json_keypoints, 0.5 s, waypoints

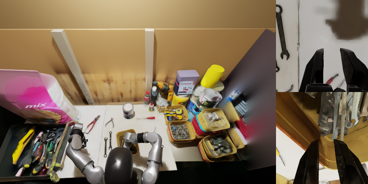R 262 -19 101, 18 -7 -98, 30 95 -1, 18. L 206 336 132, -18 -4 -98, -18 98 -1, 21. Camera -50 -61 1051, 66 0 -75, 3 -100 2
{"right": {"points": [239.8, -11.3, 218.6, 256.2, -37.5, 101.0, 267.8, -1.0, 100.8]}, "left": {"points": [227.2, 340.6, 249.9, 202.4, 356.2, 131.7, 209.7, 315.5, 132.0]}}

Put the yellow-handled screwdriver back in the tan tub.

{"right": {"points": [242.9, -19.6, 222.1, 258.0, -45.4, 104.2, 269.7, -8.0, 104.1]}, "left": {"points": [227.2, 340.6, 250.0, 202.4, 355.9, 131.8, 209.7, 315.9, 132.1]}}
